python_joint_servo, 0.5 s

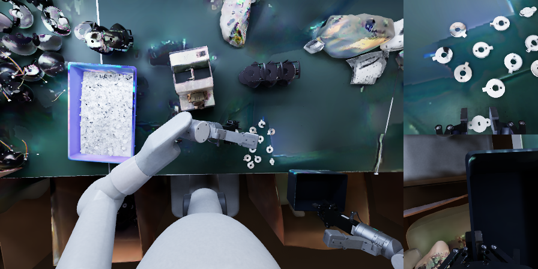R joints -84 25 53 -109 -10 -45 66, -18 -418 75, 11 42 -90, 99 -4 10, 3. L joints -22 15 58 -92 14 33 -58, 268 -127 38, -11 -64 -76, -98 18 -1, 27. Camera 329 2 734, -9 1 -100, -2 -100 -1
right.servo_j([-1.474, 0.442, 0.930, -1.905, -0.177, -0.786, 1.155])
right.gripper.move(0.003)
left.servo_j([-0.389, 0.254, 1.011, -1.609, 0.241, 0.570, -1.012])
left.gripper.move(0.027)

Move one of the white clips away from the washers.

right.servo_j([-1.358, 0.077, 0.773, -1.990, -0.599, -0.931, 1.083])
right.gripper.move(0.000)
left.servo_j([-0.314, 0.406, 0.978, -1.757, 0.220, 0.565, -1.020])
left.gripper.move(0.000)
